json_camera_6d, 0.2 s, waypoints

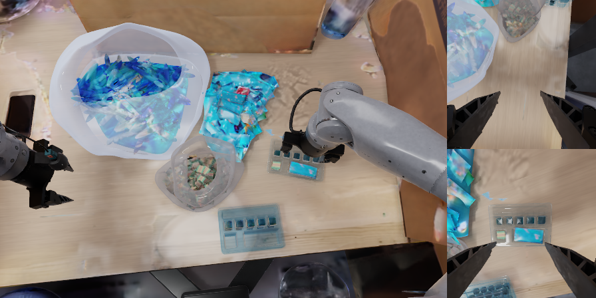R 207 20 831, -2 36 93, 97 22 -6, 82. L -348 81 715, 23 37 90, 19 89 -41, 70. Camera 848, 0 -41 -91
{"right": {"position": [0.207, 0.020, 0.831], "rotation": [0.231, -0.906, 0.354, 0.973, 0.224, -0.061], "gripper": 0.082}, "left": {"position": [-0.348, 0.081, 0.715], "rotation": [0.954, -0.267, -0.136, 0.191, 0.892, -0.410], "gripper": 0.070}}

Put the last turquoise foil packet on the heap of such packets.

{"right": {"position": [0.216, 0.031, 0.843], "rotation": [0.215, -0.899, 0.382, 0.977, 0.202, -0.073], "gripper": 0.082}, "left": {"position": [-0.348, 0.082, 0.715], "rotation": [0.956, -0.267, -0.125, 0.196, 0.892, -0.408], "gripper": 0.070}}
